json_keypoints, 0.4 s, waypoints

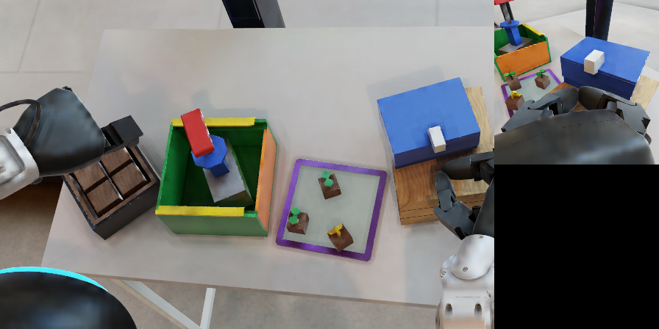R 328 -207 98, 61 73 -31, 76 -65 -1, 0, tips -18 88 123, -17 91 119, -51 43 53. L 315 191 159, 15 20 -97, 46 -88 -12, 98, tips 23 19 125, 25 129 125, 47 33 51. Camera 1 -199 854, 40 25 -88, 12 -97 -23
{"right": {"points": [254.7, -294.7, 135.6, 320.3, -201.0, 98.0, 335.6, -213.9, 97.8], "thumb": [-18.5, 87.8, 123.0], "index": [-17.2, 91.5, 119.0], "middle": [-50.7, 42.6, 53.3]}, "left": {"points": [297.9, 167.1, 274.9, 342.5, 139.5, 151.9, 288.4, 243.5, 165.5], "thumb": [23.4, 19.0, 125.2], "index": [25.1, 129.5, 125.4], "middle": [47.1, 33.2, 50.7]}}

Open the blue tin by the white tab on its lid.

{"right": {"points": [272.7, -288.6, 142.4, 338.1, -195.1, 104.0, 353.4, -207.9, 103.8], "thumb": [-18.5, 87.8, 122.9]}}
